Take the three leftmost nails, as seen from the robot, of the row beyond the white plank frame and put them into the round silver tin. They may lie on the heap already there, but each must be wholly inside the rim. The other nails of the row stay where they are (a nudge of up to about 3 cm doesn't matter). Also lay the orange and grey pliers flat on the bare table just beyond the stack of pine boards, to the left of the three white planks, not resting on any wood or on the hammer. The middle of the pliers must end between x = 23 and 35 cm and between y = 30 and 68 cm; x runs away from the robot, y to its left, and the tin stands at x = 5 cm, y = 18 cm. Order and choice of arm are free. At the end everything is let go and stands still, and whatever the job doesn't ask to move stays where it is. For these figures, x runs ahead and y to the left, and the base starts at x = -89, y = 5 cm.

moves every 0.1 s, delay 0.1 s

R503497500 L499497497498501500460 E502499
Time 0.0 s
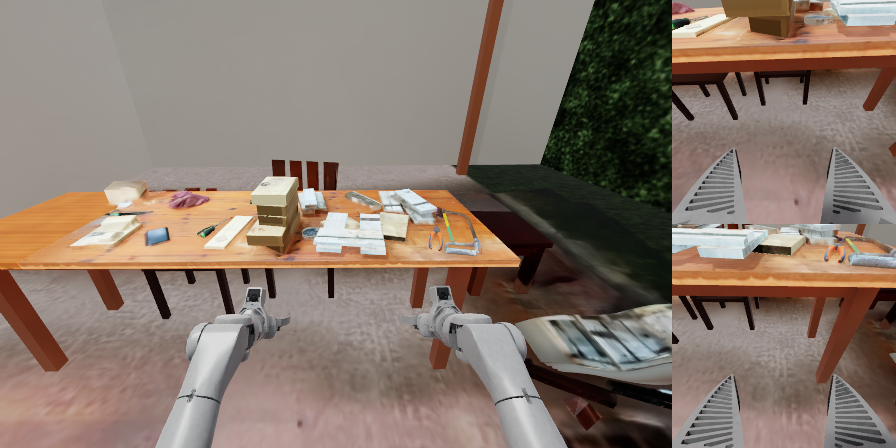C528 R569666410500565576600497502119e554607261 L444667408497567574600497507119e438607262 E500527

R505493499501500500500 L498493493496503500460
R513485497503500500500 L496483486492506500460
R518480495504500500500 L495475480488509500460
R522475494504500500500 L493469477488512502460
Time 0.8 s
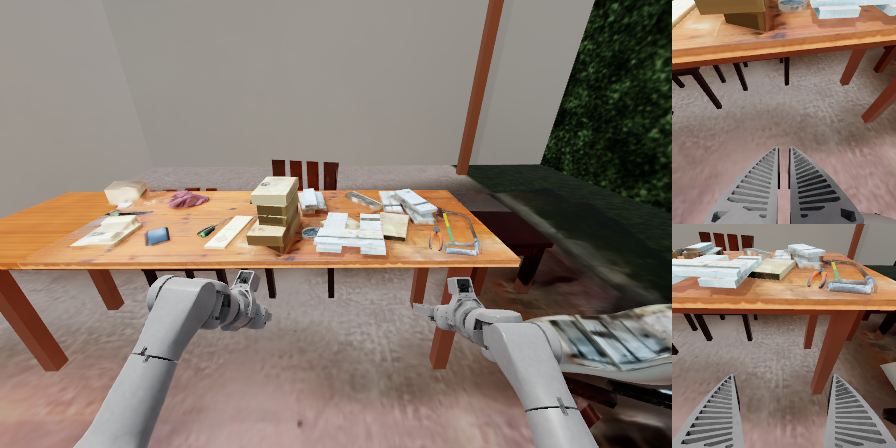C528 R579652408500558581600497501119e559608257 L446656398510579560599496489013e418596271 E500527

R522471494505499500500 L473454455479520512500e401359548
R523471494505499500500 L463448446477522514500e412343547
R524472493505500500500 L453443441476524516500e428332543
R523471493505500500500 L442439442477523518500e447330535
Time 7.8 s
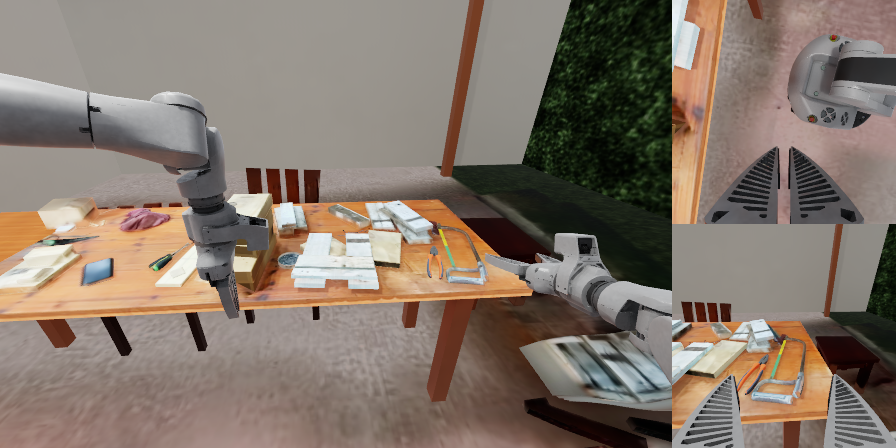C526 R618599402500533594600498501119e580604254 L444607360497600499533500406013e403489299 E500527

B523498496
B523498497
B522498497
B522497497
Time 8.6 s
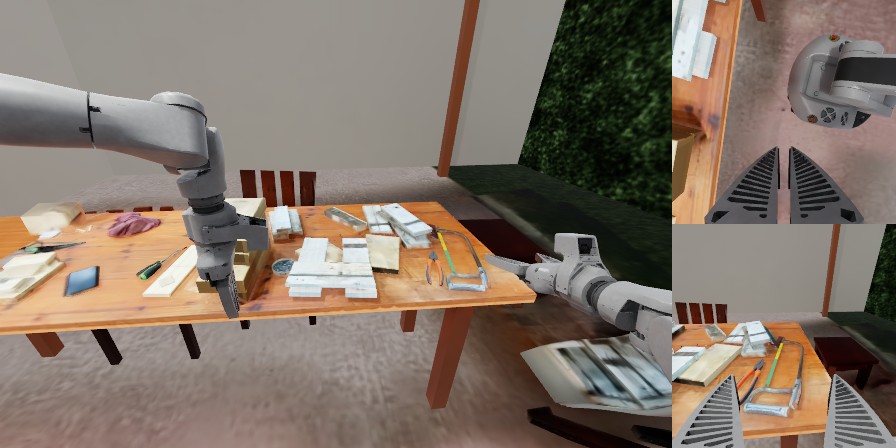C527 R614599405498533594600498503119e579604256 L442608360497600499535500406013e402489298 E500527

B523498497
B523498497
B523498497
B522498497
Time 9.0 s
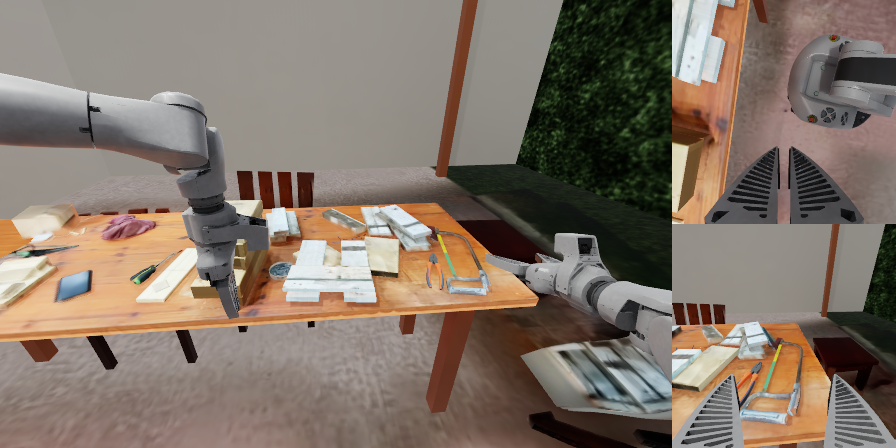C527 R616602401501533594600498500119e577607253 L442610360497600499532500405013e400492299 E500527

B522497496
B522497496
B522497496
B522497497
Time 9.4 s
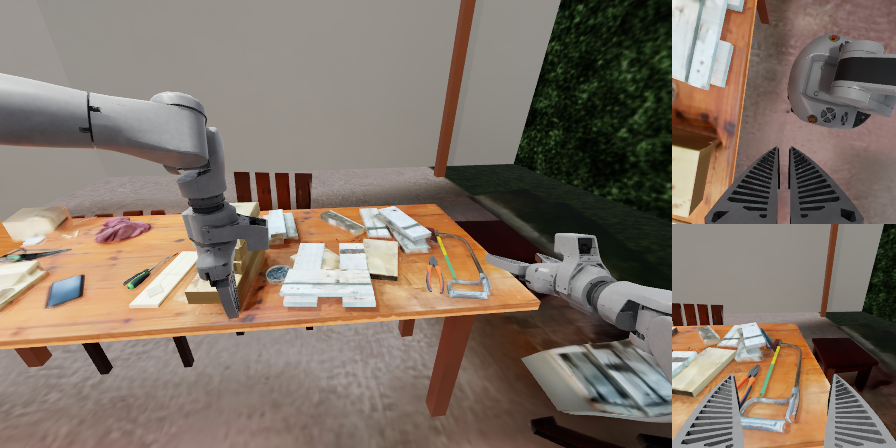C527 R619598401499533594600498501119e583604252 L447607358497600499533500406013e405489297 E500527

B523497497
B523498497
B523498497
B523498496
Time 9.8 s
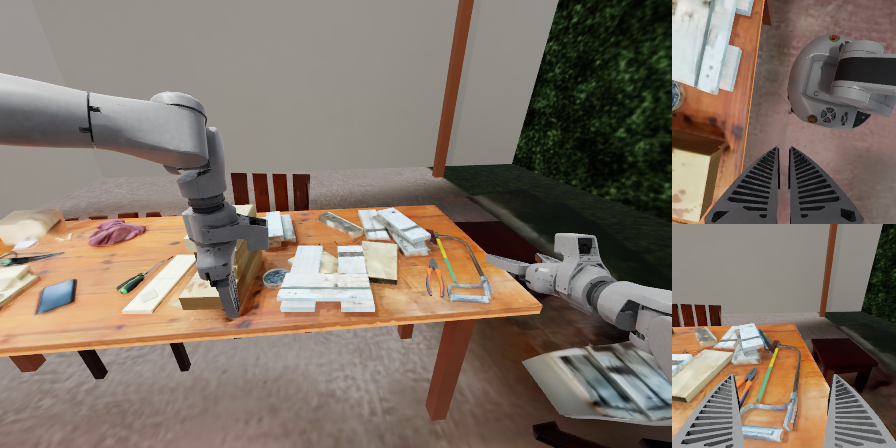C527 R617598400501533594600498500119e578604252 L444607360497600499532500405013e402488299 E500527

B522497496
B522497496
B522497496
B522497497
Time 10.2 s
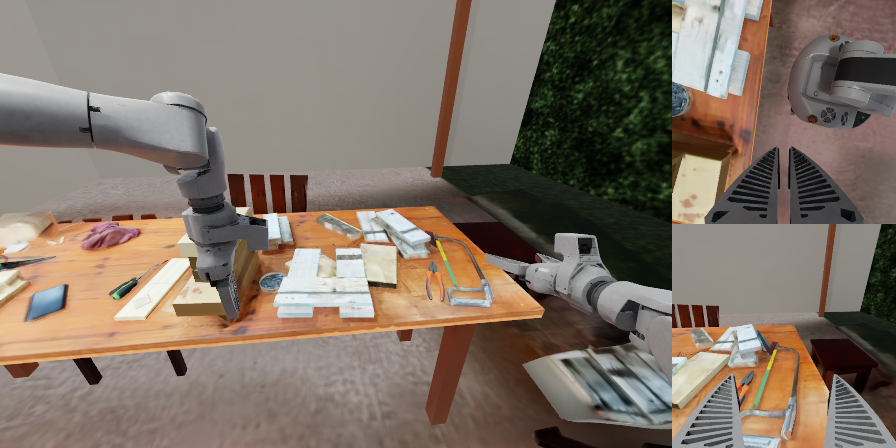C527 R612602403501533594600498500119e573607255 L439611363497600499532500405013e397492302 E500527

B523498497
B523498497
B523498497
B523498496
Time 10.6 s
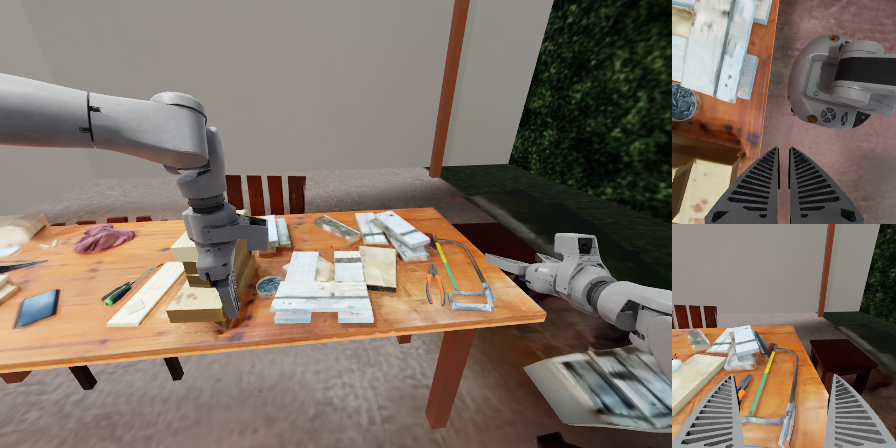C527 R617599402500533594600498501119e579604254 L444607361497600499533500406013e403489300 E500527

B522497496
B522497496
B522497497
B522497497
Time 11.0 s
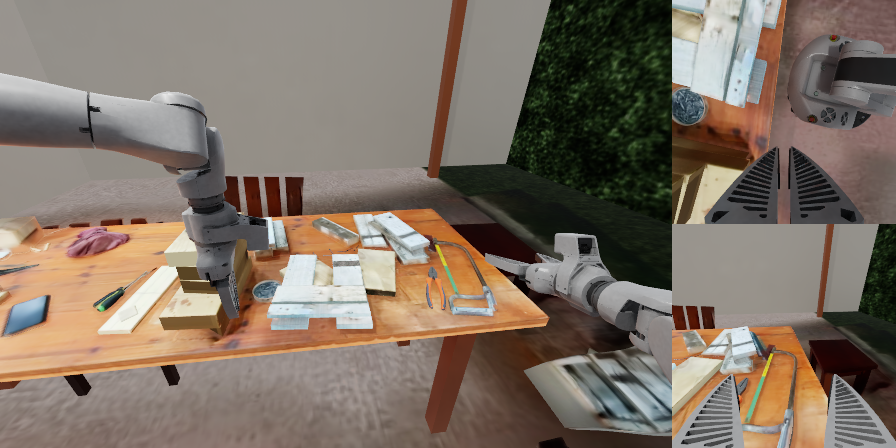C527 R618601400500533594600498501119e580606252 L445609359497600499533500406013e403491298 E500527

B523498497
B523498496
B523498496
B523498496
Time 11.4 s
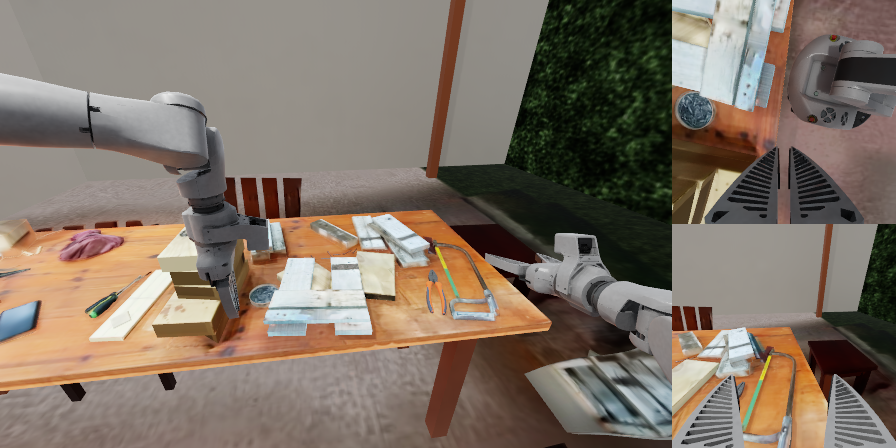C526 R616599399500533594600498501119e579604251 L443608357497600499533500406013e402489296 E500527

B522497497
B522497497
B522497497
B522498497
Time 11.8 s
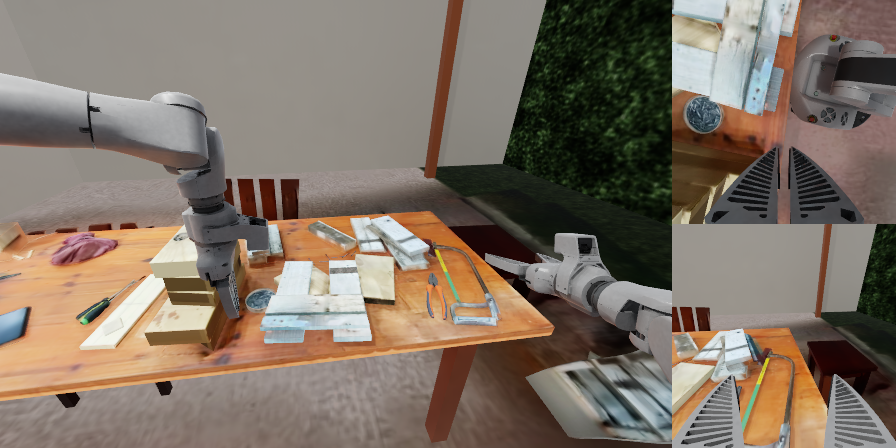C527 R618601400501533594600498500119e579606253 L444609360497600499532500405013e402491299 E500527

B522498496
B523498496
B523498496
B523497497
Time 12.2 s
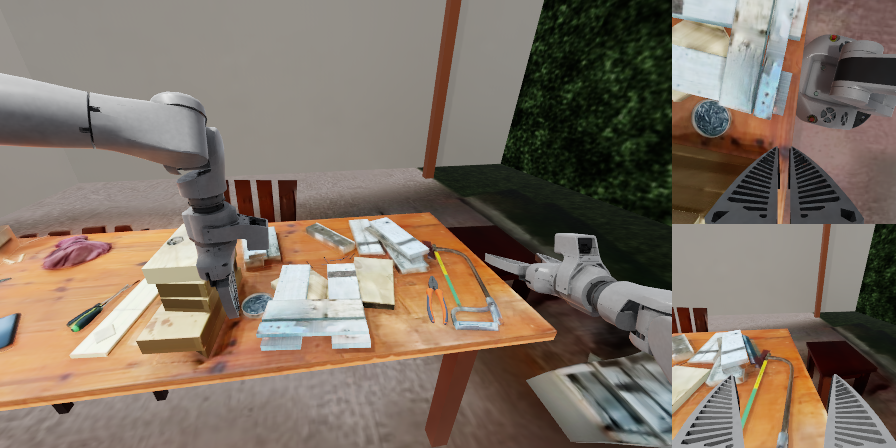C527 R616602399500533594600498501119e578607251 L443611357497600499533500405013e401492297 E500527

B523497497
B522497497
B522497496
B522498496
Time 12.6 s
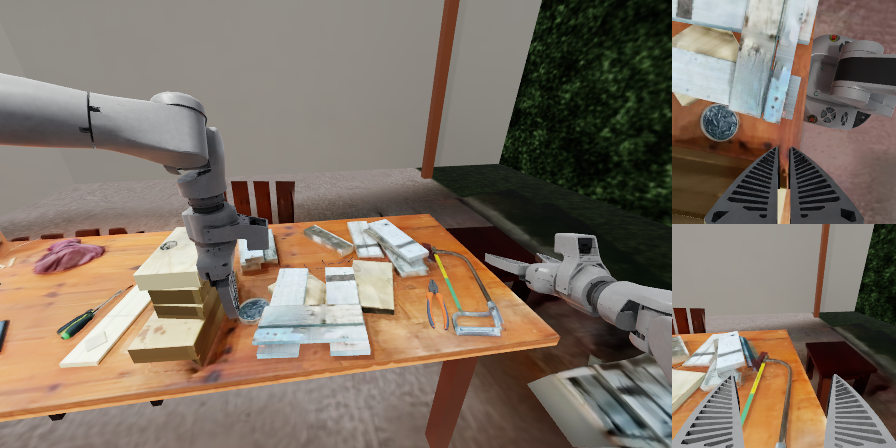C527 R615599403500533594600498500119e577604255 L442608362497600499533500405013e400489301 E500527

B522498496
B523498497
B523498497
B523498497
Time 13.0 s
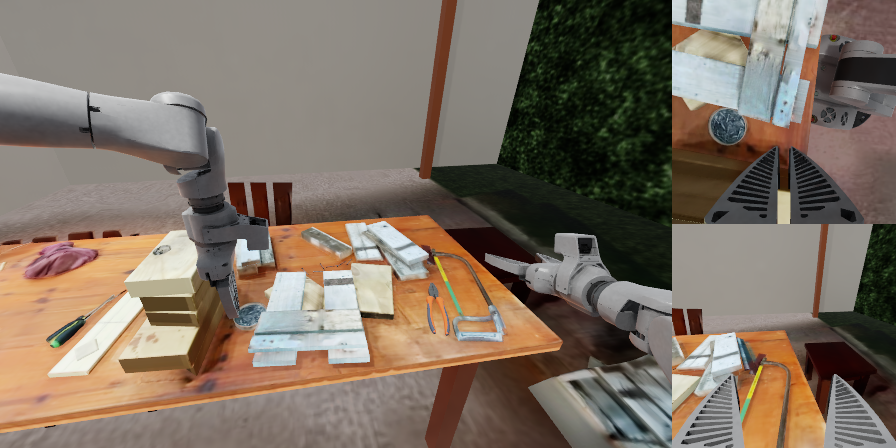C527 R614601403500533594600498501119e577606255 L441609361497600499533500406013e400491300 E500527

B523497496
B522497496
B522497496
B522497497
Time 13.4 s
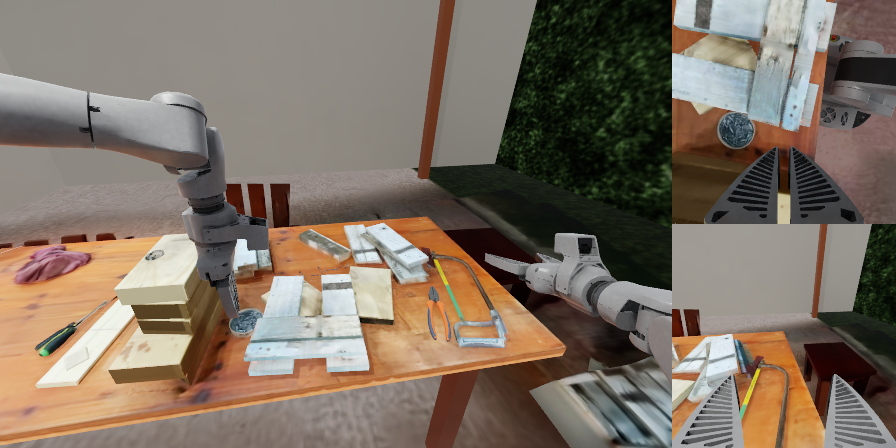C527 R618602399502533594600498499119e578607251 L444611360497600499531500405013e402492300 E500527

B522498497
B523498497
B523498496
B523498496
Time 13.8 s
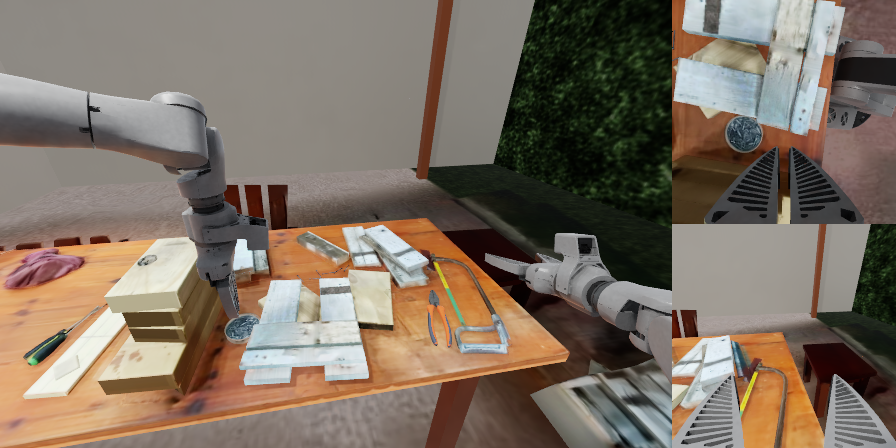C527 R617600400501533594600498500119e579605252 L444609360497600499532500405013e402490299 E500527

B523498496
B523497497
B522497497
B522497497
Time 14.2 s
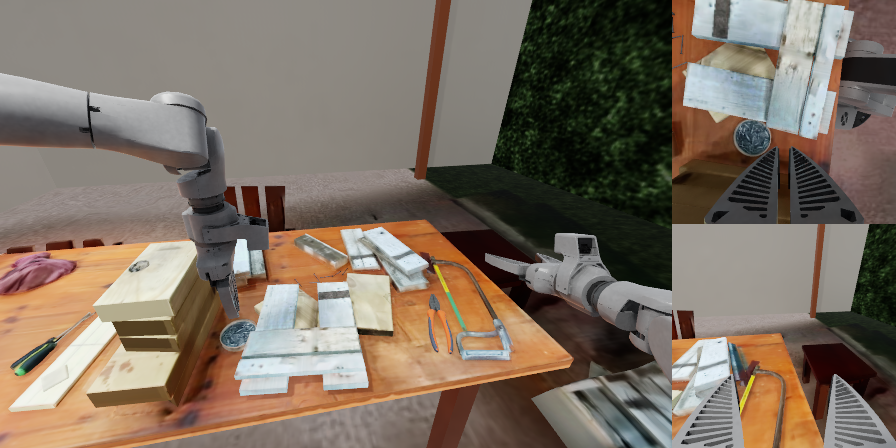C527 R617602398500533594600498500119e579607250 L444610357497600499532500405013e402492297 E500527

B522498496
B522498496
B523498496
B523498497
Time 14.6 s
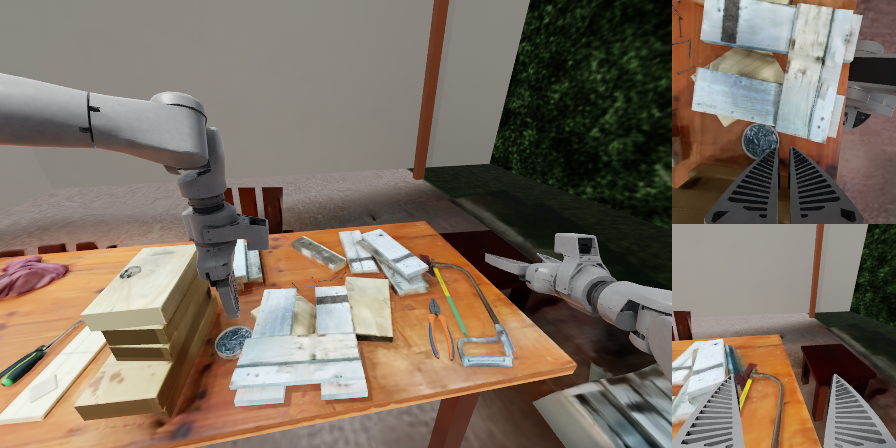C527 R614602400500533594600498500119e576607252 L441611359497600499532500405013e399492298 E500527

B523498497
B523497497
B522497497
B522497496
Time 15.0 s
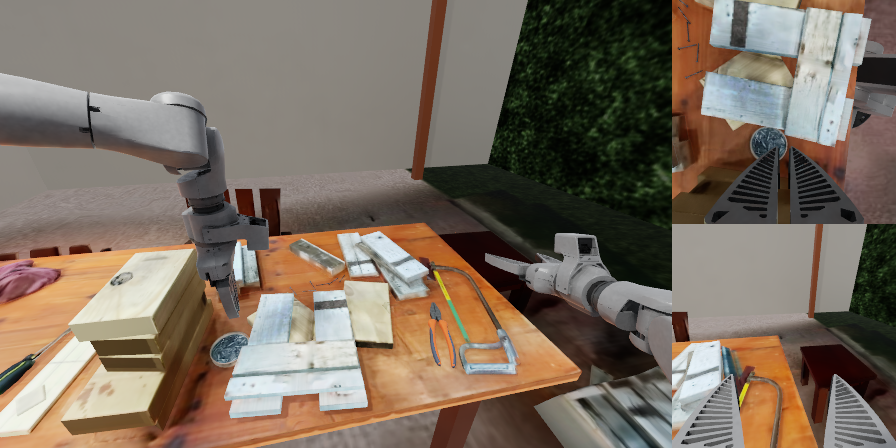C526 R619596401500533594600498501119e580601252 L445605359497600499533500405013e404486299 E500527

B522498496
B523498496
B523498497
B523498497
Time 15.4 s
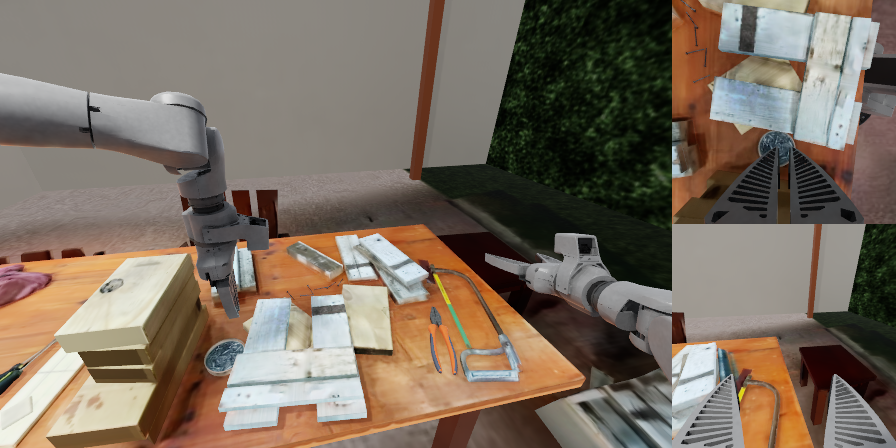C526 R618598404499533594600498501119e582603255 L445607361497600499533500406013e404488300 E500527

B523498497
B522497496
B522497496
B522497497
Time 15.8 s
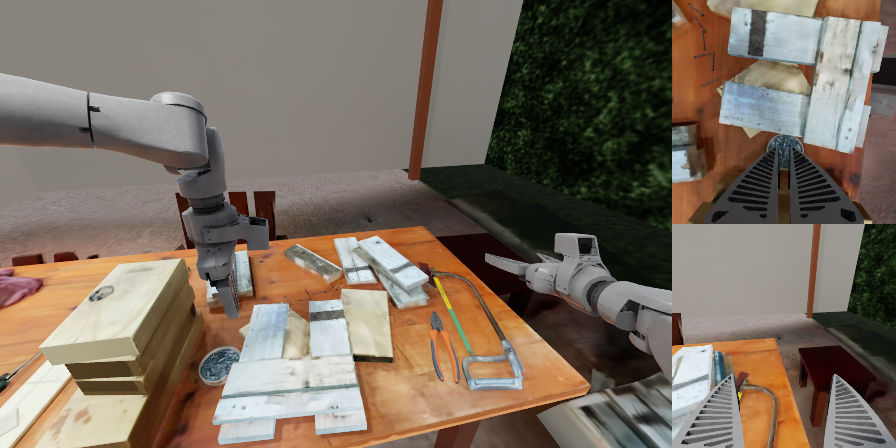C527 R617602399500533594600498500119e579607251 L444611358497600499532500405013e402492298 E500527

B522498497
B523498496
B523498496
B523498496
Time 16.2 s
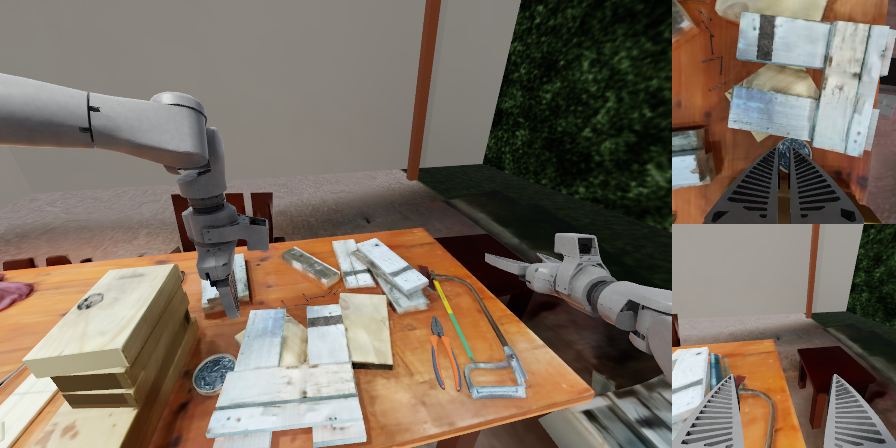C527 R618600402500533594600498501119e580605254 L445609360497600499533500406013e403490299 E500527

B523498497
B523498497
B522498497
B522497496
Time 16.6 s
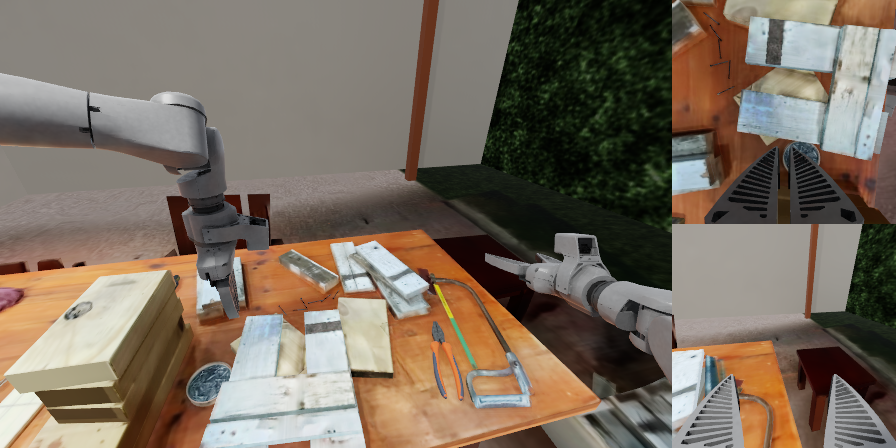C526 R615601405502533594600498499119e574606257 L441609366497600499531500405013e398491306 E500527

B522497496
B522497496
B523498497
B523498497
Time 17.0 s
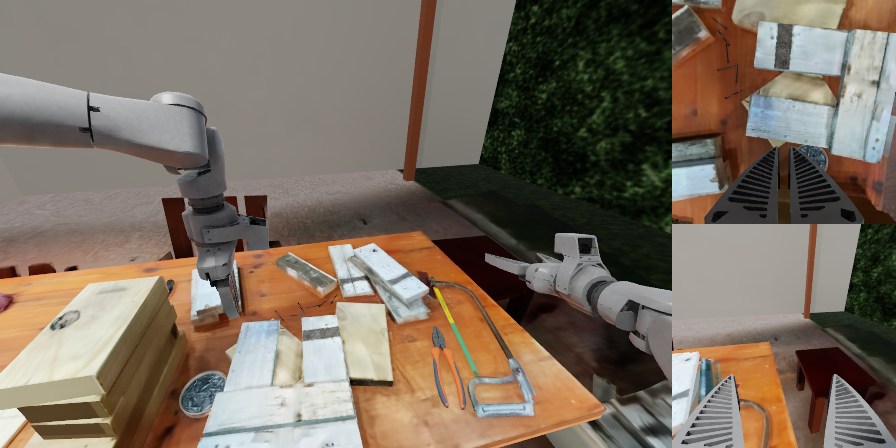C526 R618598404500533594600498501119e581603256 L445607362497600499533500406013e404488301 E500527

B523498497
B523498496
B523498496
B523498496
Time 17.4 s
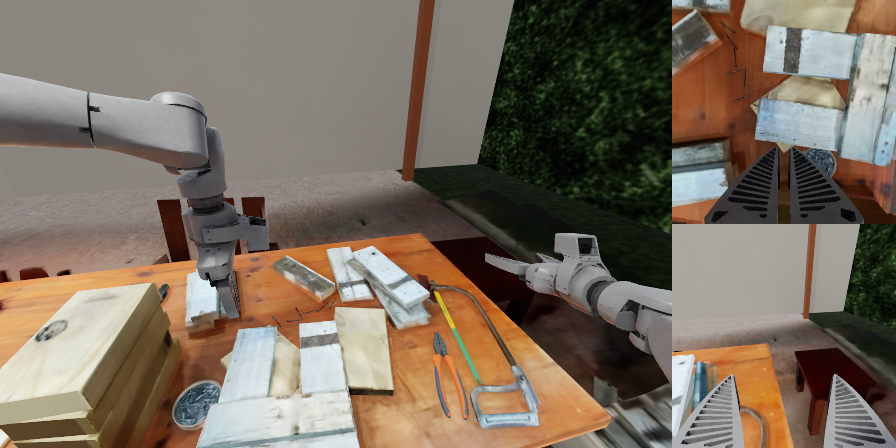C527 R616600398499533594600498501119e579606250 L443609356497600499533500406013e402490295 E500527

B522498497
B522498497
B522497497
B522497496
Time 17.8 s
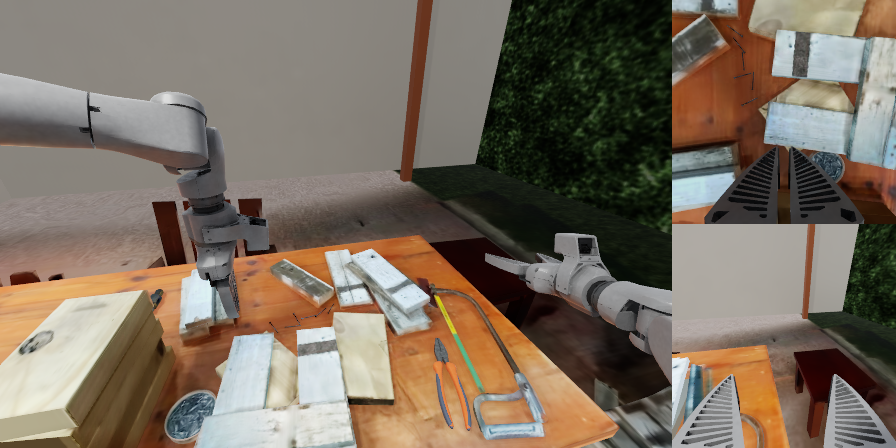C527 R620602399500533594600498501119e582607251 L447610358497600499533500406013e406492297 E500527

B523497496
B523498496
B523498497
B523498497
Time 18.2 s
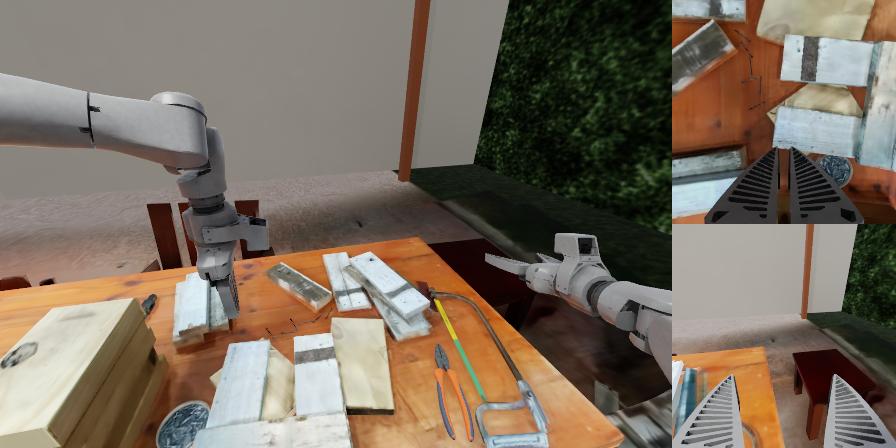C526 R615599403500533594600498501119e577604255 L442607361497600499533500406013e401489300 E500527

B523498497
B523498496
B522498496
B522498497
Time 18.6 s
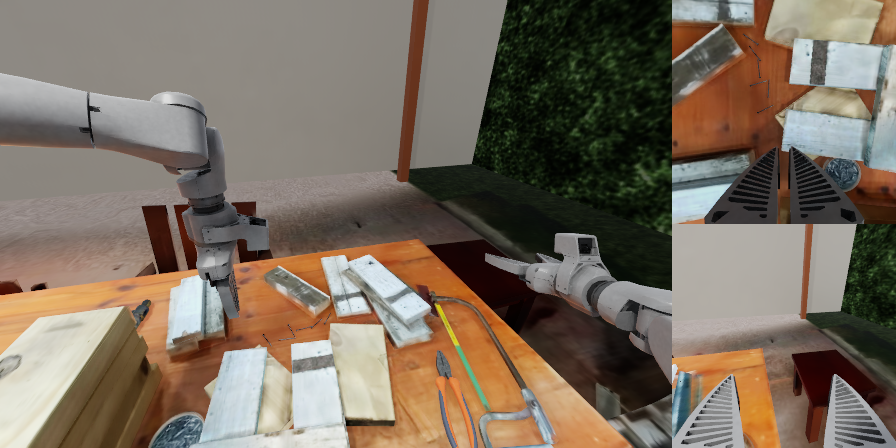C526 R615598403500533594600498501119e577604255 L442607362497600499533500406013e400489301 E500527

B522498497
B522497497
B523497496
B518498497
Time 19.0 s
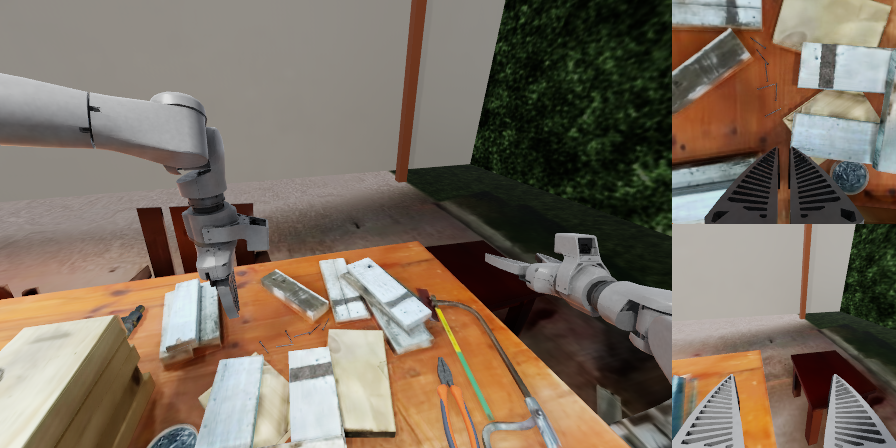C527 R618599401500533594600498501119e580604253 L445608360497600499533500405013e403489299 E500527

B513498498
B508499499
hold
hold
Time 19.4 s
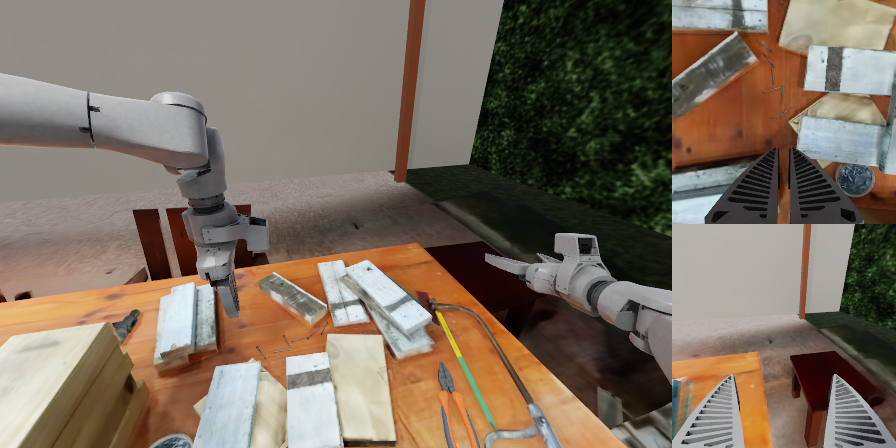C527 R615600400500533594600498501119e577606252 L442609359497600499533500405013e400490298 E500527

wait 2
L502503501500505500500
L503505502500510500500
L506509503499521500500
L508513505499530500500
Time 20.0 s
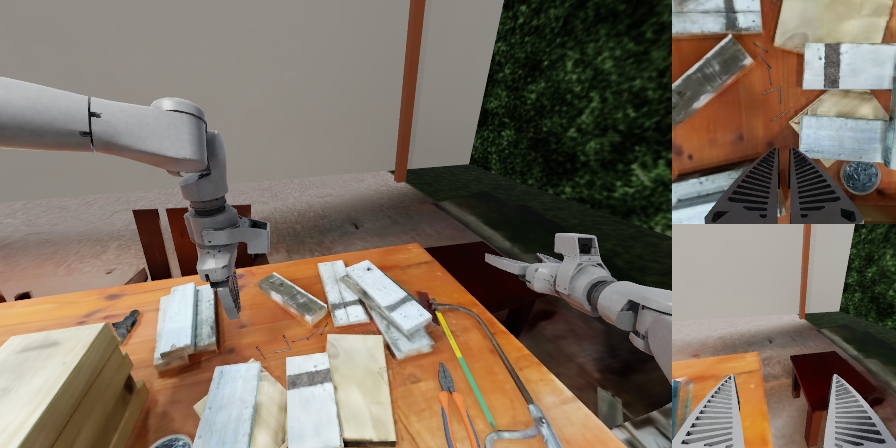C527 R615600400500533594600498501119e577606252 L442611360497600499522500403013e401491299 E500527

L510516506500535499500
L511519506500536499500
L510523504499536500500e511502511
L509527503499536500500e514504515
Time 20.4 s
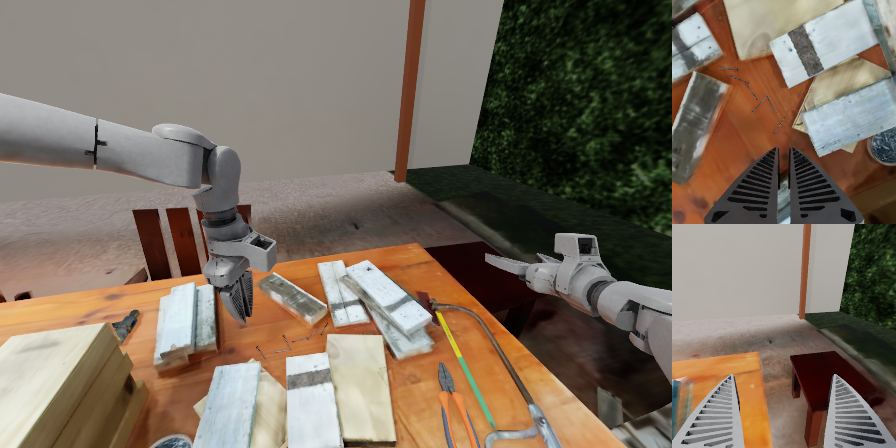C527 R615600400500533594600498501119e577606252 L446618362497600501475500403013e402492301 E500527

L510529507500533500500
L509537504499530500500
L506542499499520500500
L503542497499511500500
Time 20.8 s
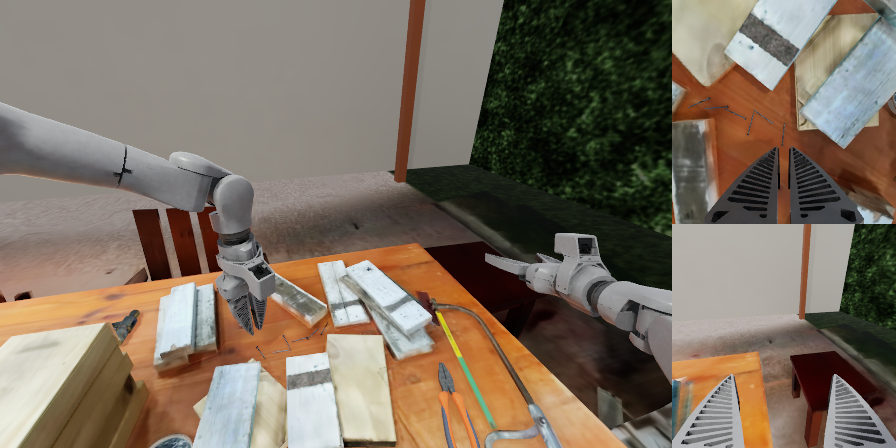C527 R615600400500533594600498501119e577606252 L449630365497600502436500423013e407496307 E500527

L501531497499504500500
L501521497
L500511499
L499505500
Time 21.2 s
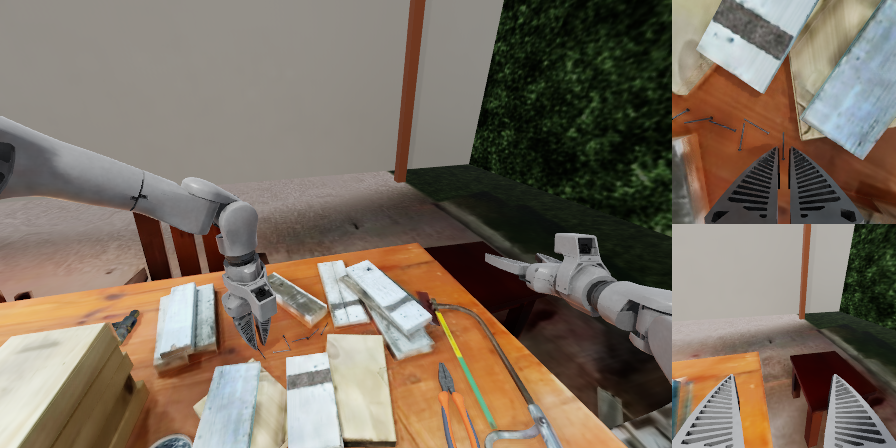C527 R615600400500533594600498501119e577606252 L450641365497600502431500427013e409501311 E500527

hold
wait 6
L501502500
L501504501
L500505502
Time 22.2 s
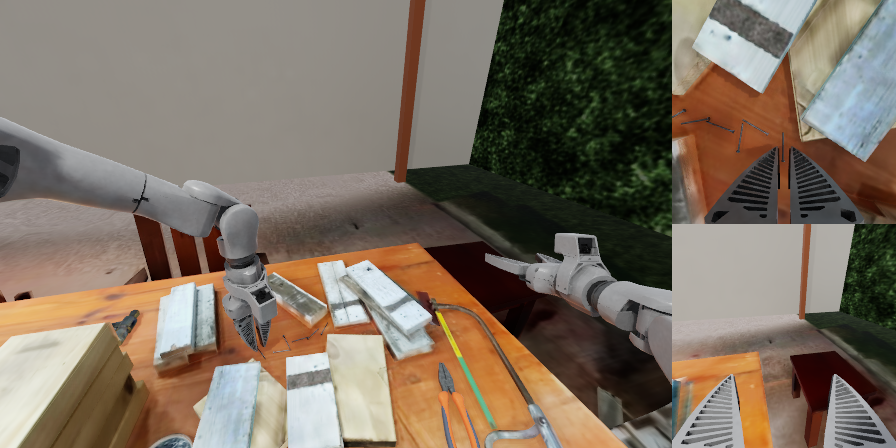C527 R615600400500533594600498501119e577606252 L450642365497600502431499427013e410502311 E500527

L500505502
L501505501
L501505500
L501505500
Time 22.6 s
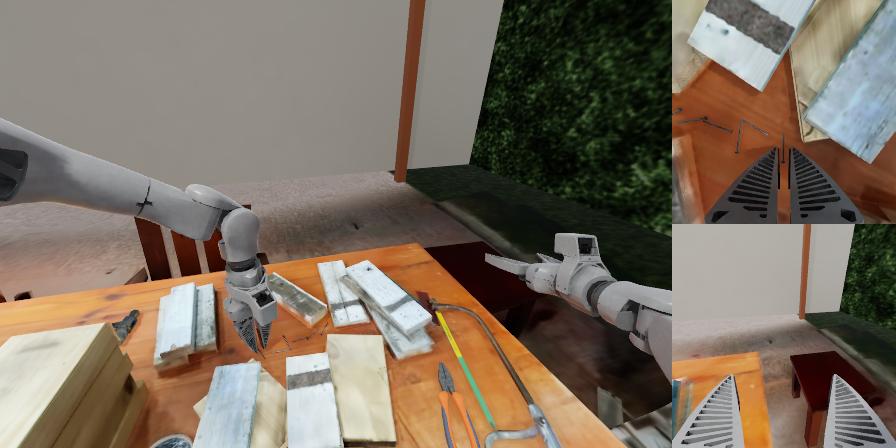C527 R615600400500533594600498501119e577606252 L450644365497600502431499427013e410503312 E500527

L500505501
L500505501
L500505500
L500505500
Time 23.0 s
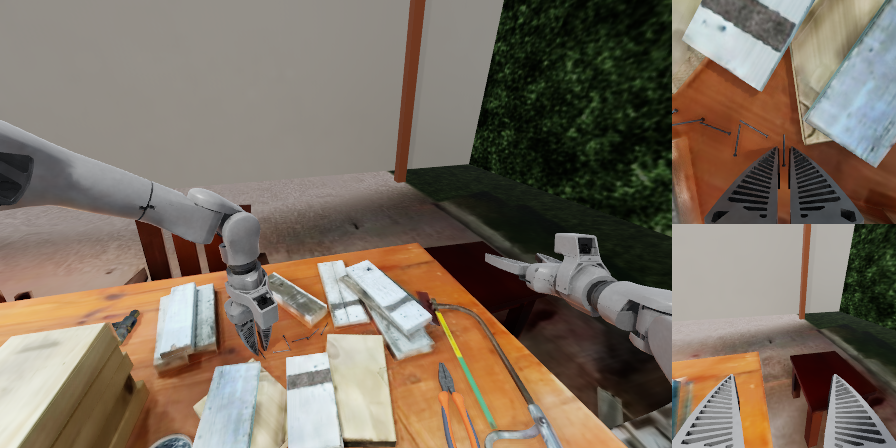C527 R615600400500533594600498501119e577606252 L450646365497600502431499428013e411504313 E500527

L500505501
L499504501
L499503501
L500500500
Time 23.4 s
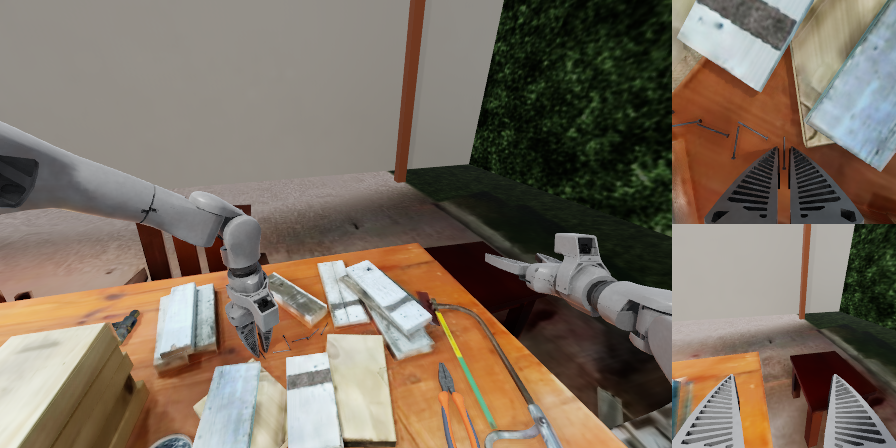C527 R615600400500533594600498501119e577606252 L451647365497600502431499428013e411505313 E500527

hold
L500499500
L500498500
hold
L499500500
L499501500
L499501501500500500487
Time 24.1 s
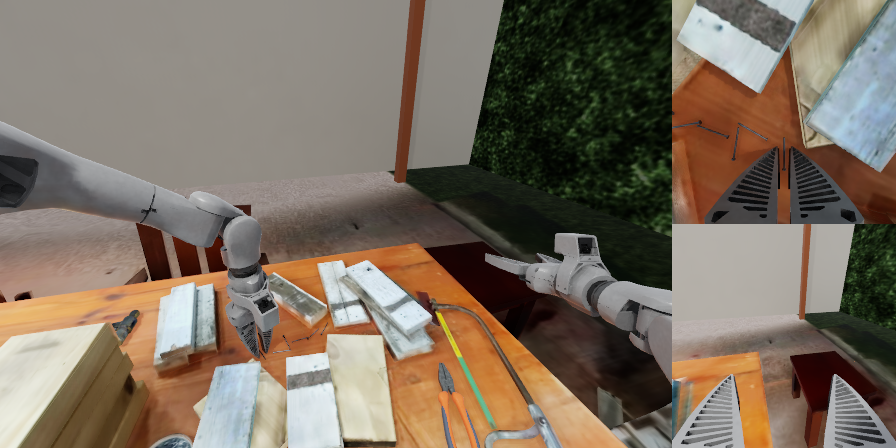C527 R615600400500533594600498500119e577606252 L451647365497600502431499428013e411505313 E500527

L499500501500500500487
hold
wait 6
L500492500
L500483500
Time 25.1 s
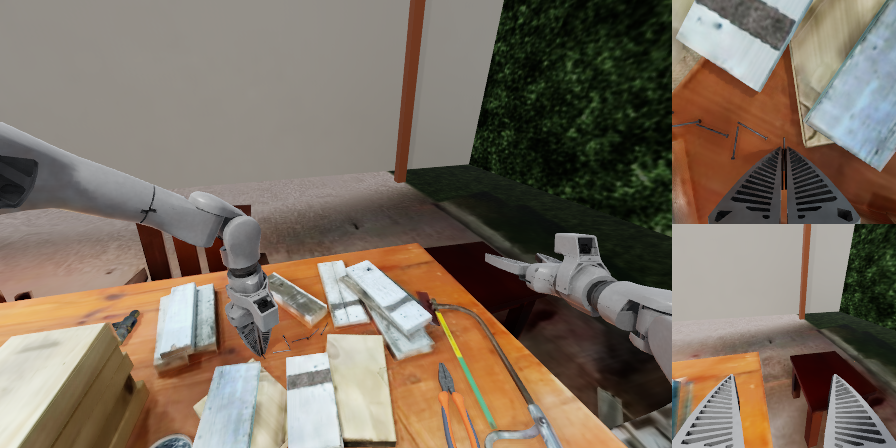C527 R615600400500533594600498500119e577606252 L450647365497600502431499428003e411504313 E500527

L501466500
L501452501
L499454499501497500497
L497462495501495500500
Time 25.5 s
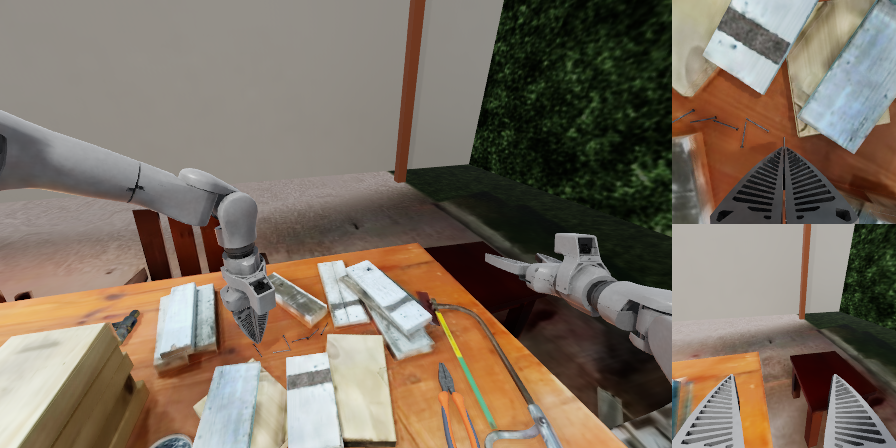C527 R615600400500533594600498500119e577606252 L450634364497600501431499428000e408498309 E500527

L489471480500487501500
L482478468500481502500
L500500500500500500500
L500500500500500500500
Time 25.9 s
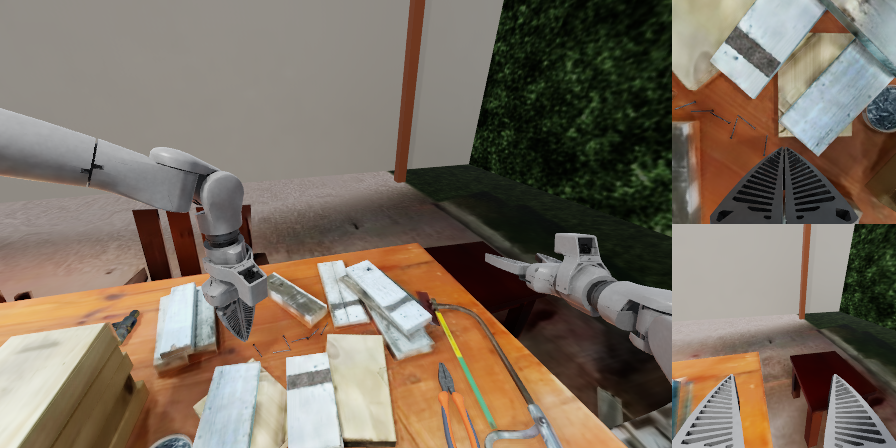C527 R615600400500533594600498501119e577606252 L446624357496600501442498419000e402492301 E500527

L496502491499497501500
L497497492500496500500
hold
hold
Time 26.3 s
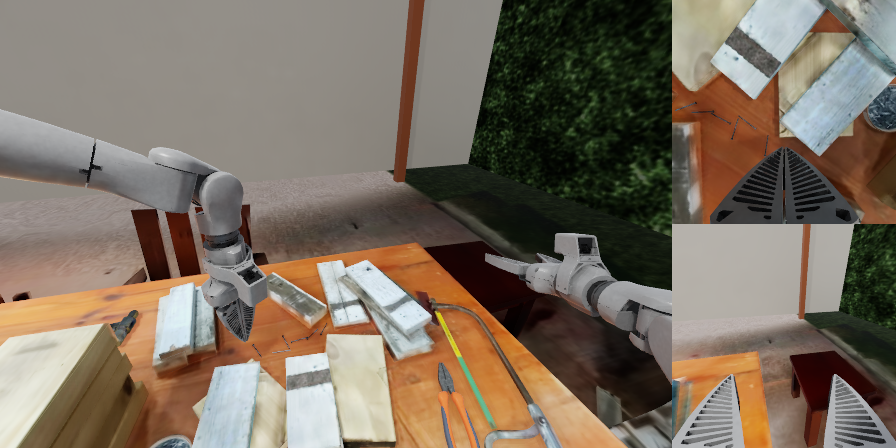C527 R615600400500533594600498501119e577606252 L446625356496600500442498418000e401492300 E500527

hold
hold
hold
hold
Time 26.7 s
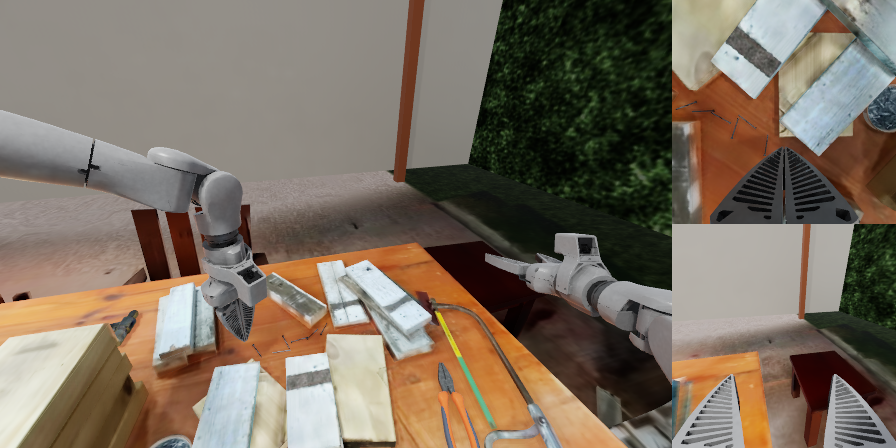C527 R615600400500533594600498501119e577606252 L446625356496600500443498418000e401492300 E500527

L501501507500503500500
L501503513500505500500
L502514521500509499515
L502525526500512499515
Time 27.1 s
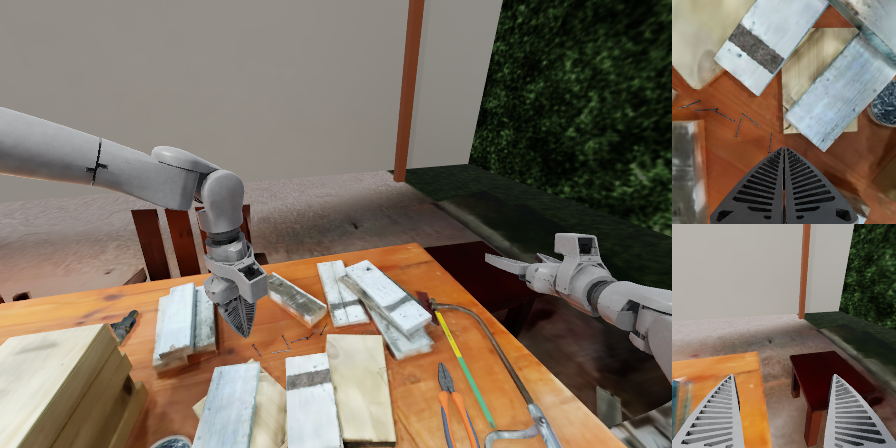C527 R615600400500533594600498501119e577606252 L446625360496600501439498420001e403493302 E500527

L502533518500509499512e519514522
L502537508500505499500e516515518
L502527503500503500500
L501519500
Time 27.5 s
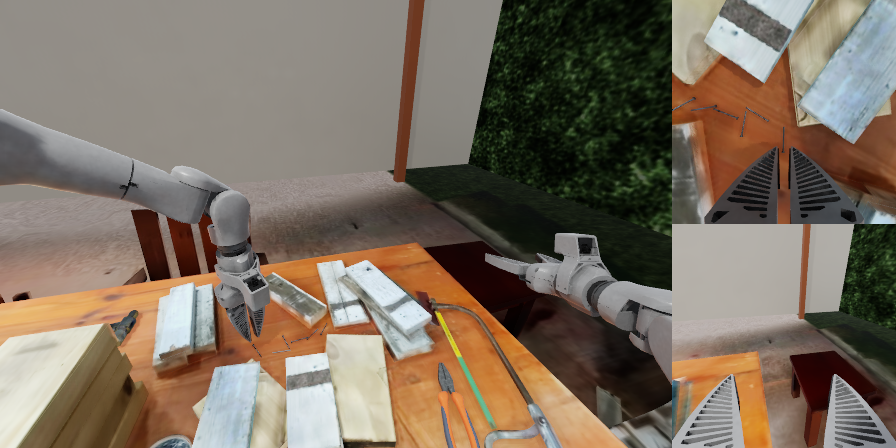C527 R615600400500533594600498501119e577606252 L447637367498600502432500426013e409498309 E500527

L501509499
L500504499
hold
hold
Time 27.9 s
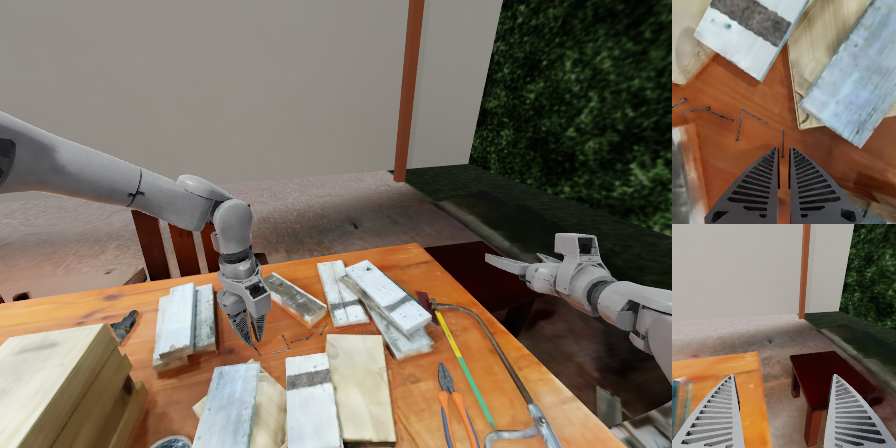C527 R615600400500533594600498501119e577606252 L447640367497600502432499427013e410500311 E500527

L502510500
L503518499500502500500
L501518498
L500514498
L500509500
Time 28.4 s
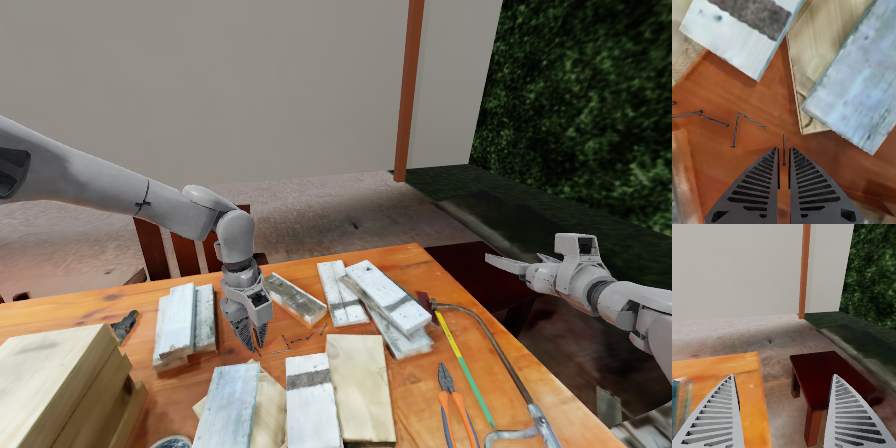C527 R615600400500533594600498501119e577606252 L448646366497600502431500428013e411503313 E500527

L499506500
L500503500500500500486
L500502500500500500486
L500500500
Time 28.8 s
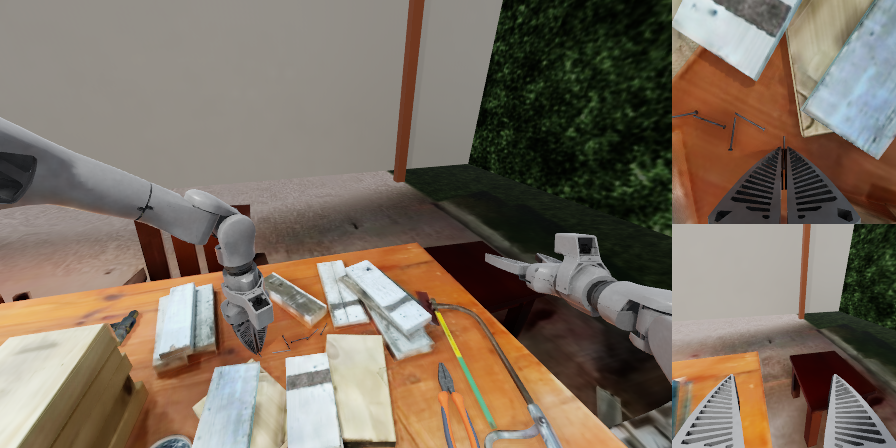C527 R615600400500533594600498501119e577606252 L448647366497600502431499428003e411504313 E500527

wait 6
L499491500
L499482500
L499465495500498500497
L498452491500495500497
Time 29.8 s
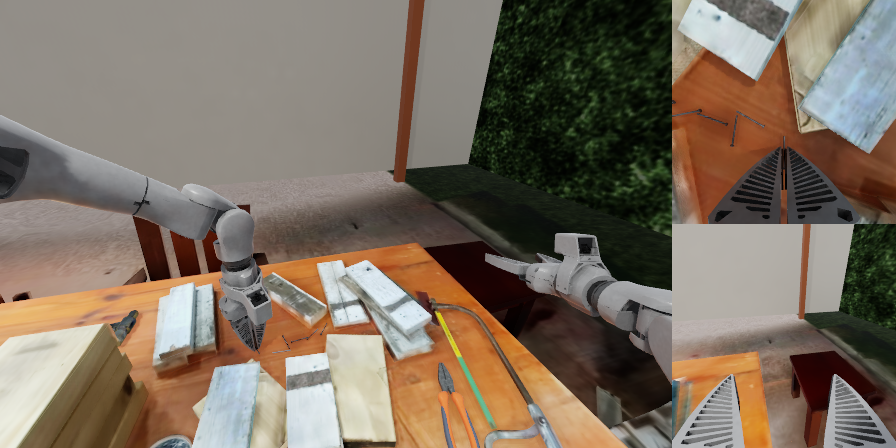C527 R615600400500533594600498500119e577606252 L447643366497600501431499428003e410501311 E500527

L490453482501487501497
L484459472501482501497
L481469462501478501497
L480476459501475502497
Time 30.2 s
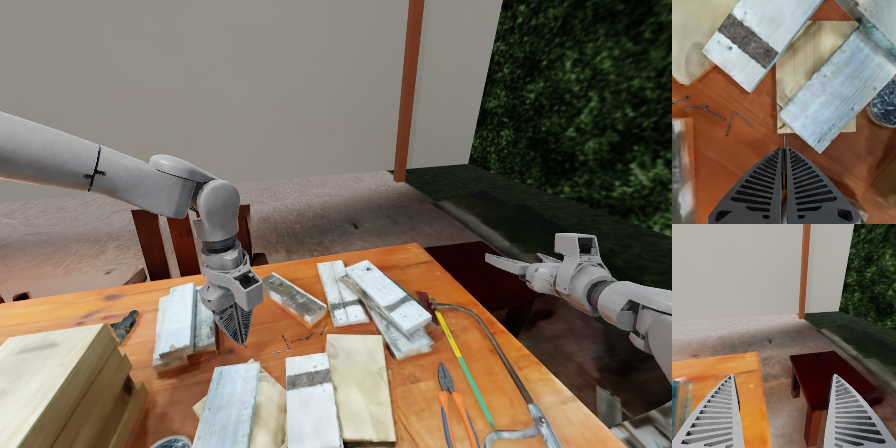C527 R615600400500533594600498500119e577606252 L442627355495600500445497416003e401492300 E500527

L480483456501474502497
L480488457502474502497
L480493456502473502497e479499464
L481497456502473502497e481503466
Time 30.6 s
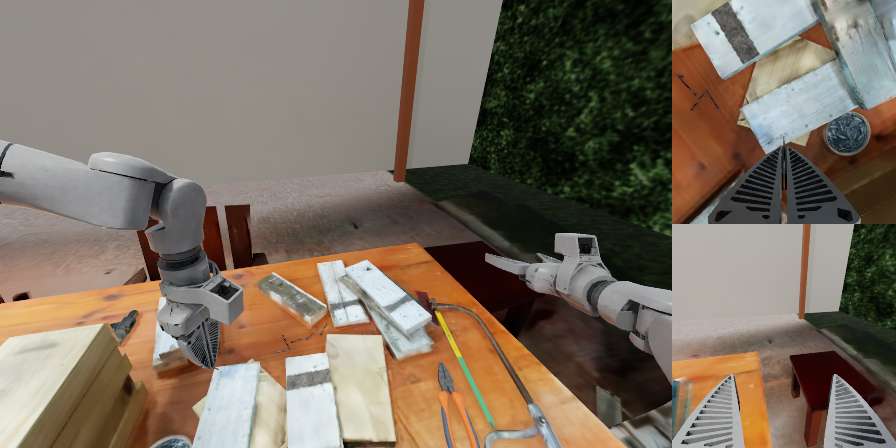C527 R615600400500533594600498500119e577606252 L433623335492600497479495402003e390491285 E500527

L481501461504475503497
L481508460503475503497
L484520464503477502497
L486529468503480501497
